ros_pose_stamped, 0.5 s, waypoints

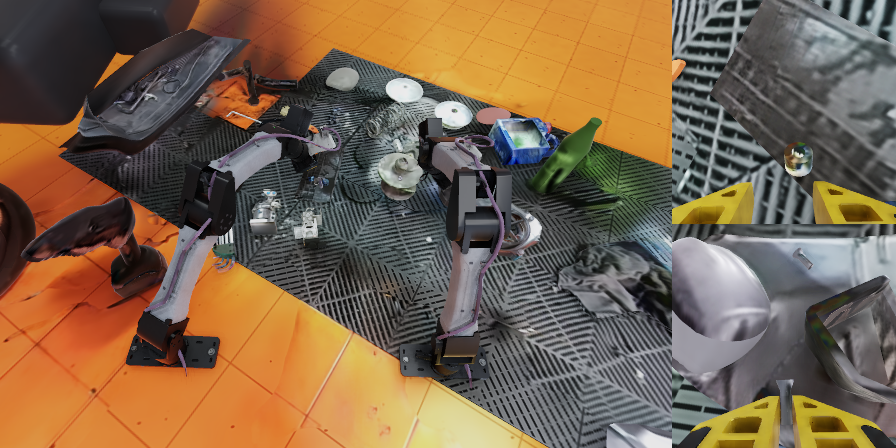R 496 -382 73, 33 -59 -73, -90 -44 -6, 6. L 567 41 55, 54 -22 -81, -80 -44 -41, 29. Camera -173 -49 848, 54 0 -84, 3 -100 2
right_pose: {position: {x: 0.4957, y: -0.3825, z: 0.0733}, orientation: {x: 0.784, y: -0.502, z: 0.322, w: 0.170}}
right_gripper: {position: 0.0058}
left_pose: {position: {x: 0.5675, y: 0.0414, z: 0.0554}, orientation: {x: -0.795, y: 0.524, z: -0.302, w: 0.060}}
left_gripper: {position: 0.0286}

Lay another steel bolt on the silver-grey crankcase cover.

right_pose: {position: {x: 0.4938, y: -0.3845, z: 0.0773}, orientation: {x: 0.780, y: -0.502, z: 0.328, w: 0.177}}
right_gripper: {position: 0.0000}
left_pose: {position: {x: 0.5638, y: 0.0313, z: 0.0514}, orientation: {x: -0.791, y: 0.529, z: -0.302, w: 0.049}}
left_gripper: {position: 0.0277}
